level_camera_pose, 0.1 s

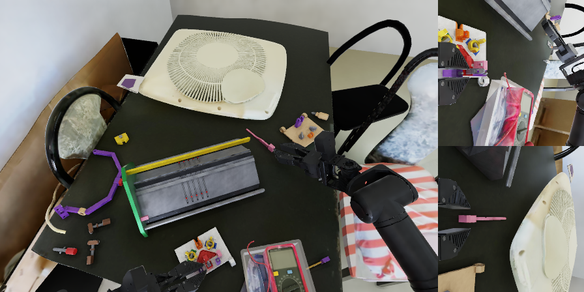R 214 711 485, -57 50 65, 75 -2 66, 29. L -51 701 102, 76 50 42, 49 0 -87, 11. Camera 750, 0 82 58, 100 0 0
R554678371443550565575498566029 L487675275576550542549500413011

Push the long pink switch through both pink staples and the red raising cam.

R553679372443550565575499566030 L487675275576550543549500413000
